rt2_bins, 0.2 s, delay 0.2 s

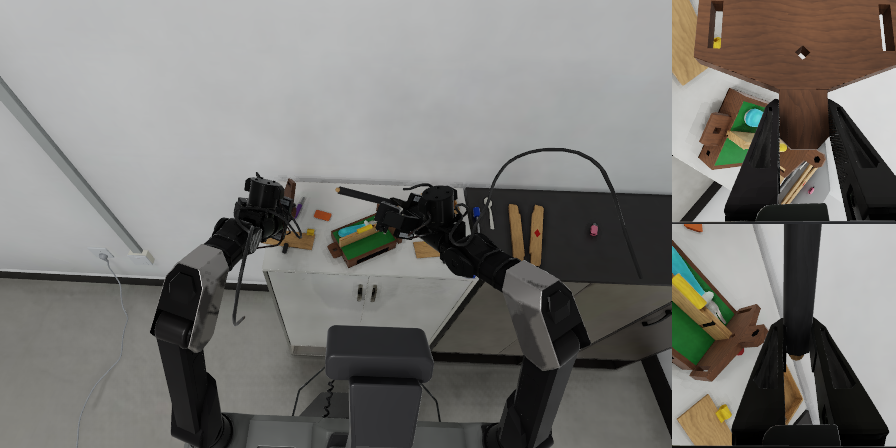R 449 -66 230, 78 46 -43, 59 -30 75, 16. L 465 179 168, 71 -27 -65, 61 -23 76, 28. Camera -84 50 927, 56 2 -83, 3 -100 0

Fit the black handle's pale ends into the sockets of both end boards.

0 139 133 110 109 115 146 255 131 125 136 108 136 145 255
